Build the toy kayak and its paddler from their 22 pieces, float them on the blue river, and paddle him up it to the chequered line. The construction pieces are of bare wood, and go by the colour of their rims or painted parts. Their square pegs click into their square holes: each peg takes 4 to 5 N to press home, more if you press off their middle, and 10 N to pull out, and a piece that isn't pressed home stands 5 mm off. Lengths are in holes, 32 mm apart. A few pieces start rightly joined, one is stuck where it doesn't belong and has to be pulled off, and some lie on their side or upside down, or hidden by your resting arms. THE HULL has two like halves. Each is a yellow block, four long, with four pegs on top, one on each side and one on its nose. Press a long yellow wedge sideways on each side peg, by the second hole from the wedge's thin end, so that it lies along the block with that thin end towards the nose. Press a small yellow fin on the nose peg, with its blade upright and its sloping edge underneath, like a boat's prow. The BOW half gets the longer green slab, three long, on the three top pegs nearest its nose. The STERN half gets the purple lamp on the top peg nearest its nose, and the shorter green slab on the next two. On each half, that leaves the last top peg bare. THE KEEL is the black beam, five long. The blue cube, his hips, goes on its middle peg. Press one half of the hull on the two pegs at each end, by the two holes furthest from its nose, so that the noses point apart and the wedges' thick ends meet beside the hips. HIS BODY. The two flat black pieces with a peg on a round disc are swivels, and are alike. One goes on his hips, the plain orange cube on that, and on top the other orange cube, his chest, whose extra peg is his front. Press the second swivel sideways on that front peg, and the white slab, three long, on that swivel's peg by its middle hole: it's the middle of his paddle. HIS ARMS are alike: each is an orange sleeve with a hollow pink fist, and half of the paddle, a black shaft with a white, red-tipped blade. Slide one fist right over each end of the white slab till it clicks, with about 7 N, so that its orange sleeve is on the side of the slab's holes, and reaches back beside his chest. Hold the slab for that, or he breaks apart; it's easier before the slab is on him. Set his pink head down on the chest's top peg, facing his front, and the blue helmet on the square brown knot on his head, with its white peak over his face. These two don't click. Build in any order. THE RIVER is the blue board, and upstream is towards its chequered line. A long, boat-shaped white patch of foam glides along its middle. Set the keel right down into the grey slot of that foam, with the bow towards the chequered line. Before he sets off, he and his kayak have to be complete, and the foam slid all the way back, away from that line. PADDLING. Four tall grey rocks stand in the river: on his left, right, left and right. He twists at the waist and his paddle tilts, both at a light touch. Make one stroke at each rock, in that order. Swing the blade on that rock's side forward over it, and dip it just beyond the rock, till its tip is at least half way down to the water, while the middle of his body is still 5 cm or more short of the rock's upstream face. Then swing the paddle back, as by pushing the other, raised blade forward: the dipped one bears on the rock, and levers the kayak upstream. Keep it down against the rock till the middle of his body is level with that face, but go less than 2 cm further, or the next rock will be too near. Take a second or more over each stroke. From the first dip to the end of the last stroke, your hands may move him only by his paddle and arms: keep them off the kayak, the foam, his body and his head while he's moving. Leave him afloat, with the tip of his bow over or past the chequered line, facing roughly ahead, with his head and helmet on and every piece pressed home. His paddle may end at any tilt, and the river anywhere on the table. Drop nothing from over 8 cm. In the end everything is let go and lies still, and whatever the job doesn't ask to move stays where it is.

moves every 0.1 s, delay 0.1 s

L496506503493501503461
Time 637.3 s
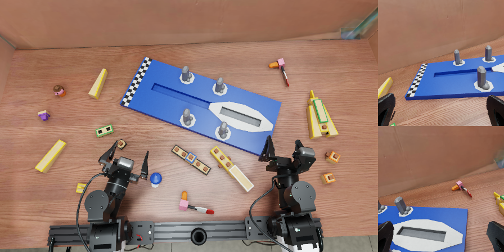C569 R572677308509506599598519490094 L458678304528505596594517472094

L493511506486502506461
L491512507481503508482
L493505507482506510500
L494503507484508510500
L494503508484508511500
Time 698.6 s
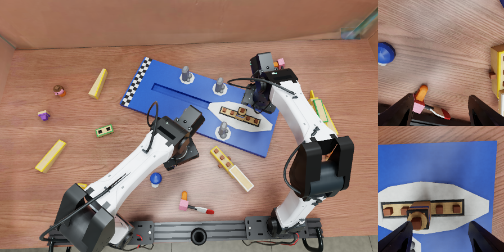C569 R564695347512597523591498459057 L498695296510599496590493543057

R516468506507496503500 L539501493488491495500
R517464507508496503500 L547503493486491494500
R514467507508497503500 L535503493488492495500
R514468506507497503500 L535502492488492495500
R515468505507497503500 L539501492487491495500
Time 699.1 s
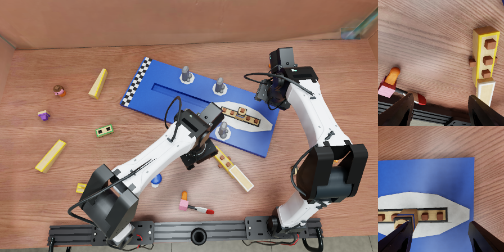C569 R572688348511596527592501460057 L514696295517597483585494552057

R519465506508497503500 L547503492485491495500
R514468506508497503500 L536504491487493496500
R505473505507497503500 L536503491487492496500
R498479503505497502500 L539501492487492495500
R496482503504497502500 L547502492485491495500
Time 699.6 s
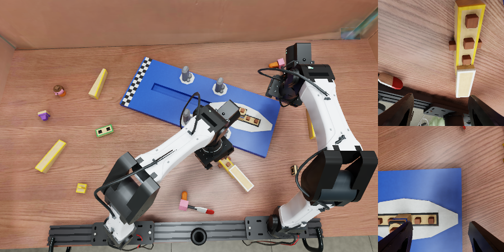C569 R577684349510595530591503460057 L529697294525593472580497559057

R497482503504497502500 L535504490486493496500
R495494502502497501500 L522502487490496498500
R493505500499497501500 L513499486494499499500
R493513498497497501500 L511498487496501499500
R494513498497497501500 L508500490497501500500
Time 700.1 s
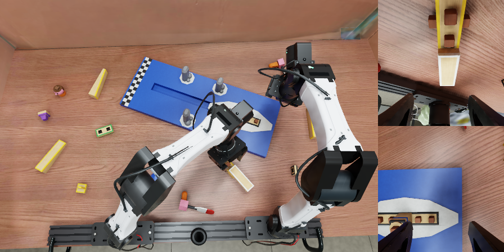C569 R577685349510595530592503460057 L537697291528590466579499561057

R494511498497497501500 L506507495496499500500
R494508499498497501500 L505512499496498500500
R494506499498497501500 L504515500496497500500
R494506499498497501500 L503515500496497500500
R494505499498497501500 L501516498495497501500
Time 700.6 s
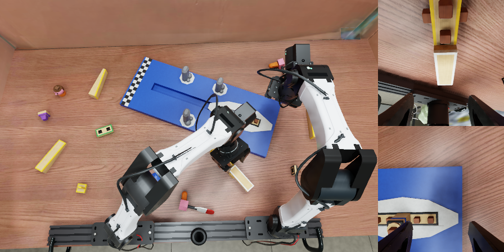C569 R577686349510595529592503460057 L539699291530589466578498562057

R494505499498497501500 L499517496495497502500
R494505499498497501500 L499518497494497502500
R494505499498497501500 L498517498494497502500
R494505499498497501500 L498515498495498502500
R495504499 L497512498496498502500
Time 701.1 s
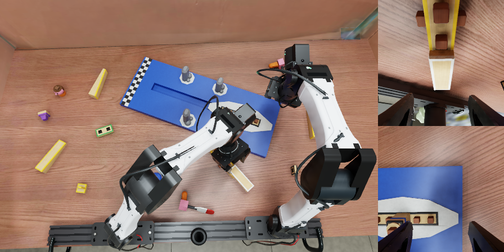C569 R577687349510595528592502461057 L539702291530589464578499563057

R496502499 L497510498496498502500
R497500499 L497509498496498502500
R498500499 L497509497496498502500
L497509498496498501500
L497508498496498501500
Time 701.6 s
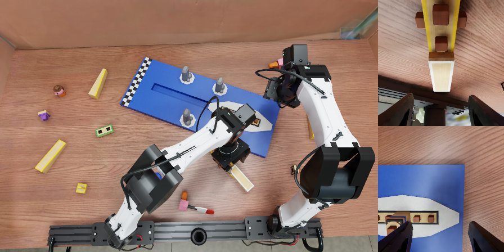C569 R576687349509596528593502462057 L540703292530589465578499563057

L496508497496498502500
L496508497496498502500
L496508498496498502500
L496508498496498502500
L496508497496498502500
L496508498496498502500
L496508498496498502500
L496508498496498502500
L496508498496498502500
L496508498496498502500
L496507498497498501500
L497505498
hold
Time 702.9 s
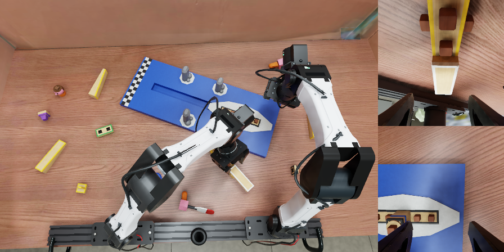C569 R576687349509596527593502462057 L538705291529588462577502564057

hold
hold
hold
hold
hold
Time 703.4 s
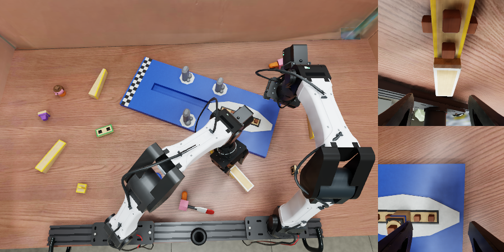C569 R576687349509596527593502462057 L539705291530588462576502565057

L501498501
L504507500500500499500
L508515499499501498500
L507517497
L505515492498502501500
L505509488498503501500
L504507491
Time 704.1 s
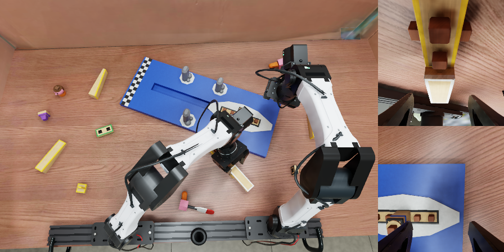C569 R576687349509596527593502462057 L541709291532587462576501565057

L503510493
L502512495499501501500
L500513496
L500513497
L500513498499500501500
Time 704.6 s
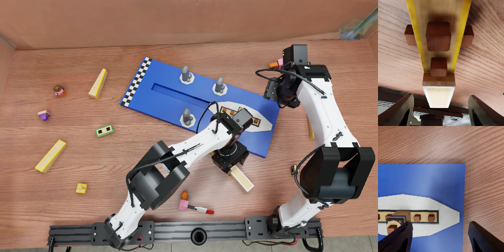C569 R576687349509596527593502462057 L541711291532587462576500565057

L500511498
L500508496
L500505497
L501504497
L501504497
L501504497
L501504497
L501504497
L501504497
L501503497
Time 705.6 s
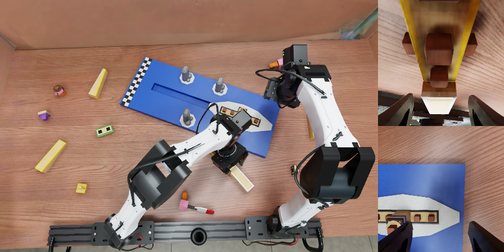C569 R576687349509596527593502462057 L541714291531587461576501565057

L501502498
hold
hold
hold
L500500500500501500460
L500500500501501500460
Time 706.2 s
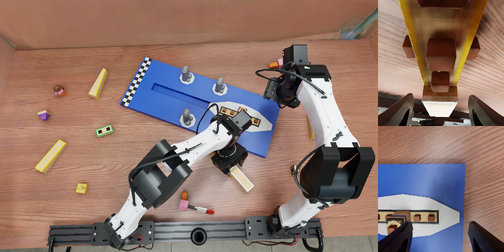C569 R576687349509596527593502462057 L541714291531587461576502565037

L501499500501501499481
L501499500501500499488
L501499500501500500487
L500499499500501500487
hold
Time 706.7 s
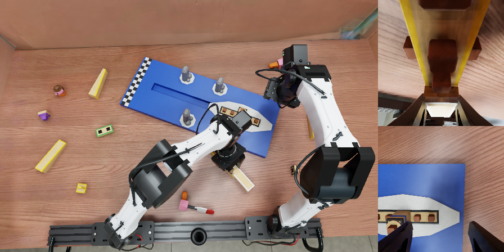C569 R576687349509596527593502462057 L540714291531587461576502565031

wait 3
L501484501
L501469500
L504462503502501498490
L504456507510504494490
L499452508515508492490
L494452508521512491490
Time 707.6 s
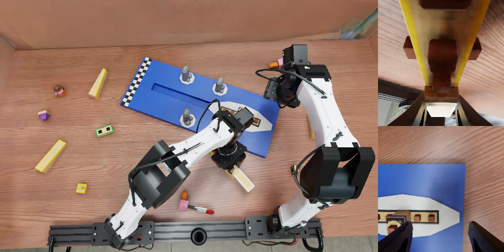C569 R576687349509596527593502462057 L539707290528587460577504564031

L491456510526514489490
L487465508527516491490
L483473507527516493490
L483478508527516494490
L483478508528516494490
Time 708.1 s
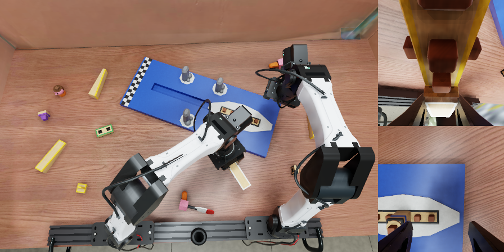C569 R576687349509596527593502462057 L535697292534592481586478546031

L483478508528517494490
L482477508528517494490
L482478508528517494490
L482479509528516495490
L482480509528516495490
